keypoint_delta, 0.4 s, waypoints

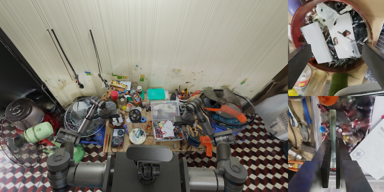R 320 1162 482, 0 100 0, -100 0 -9, 4. L -227 1226 577, 12 98 13, -99 13 -4, 56. Camera 1330, 2 83 55, 100 -3 0

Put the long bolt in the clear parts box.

R499518500495500500504500500 L500500500505500500496501500
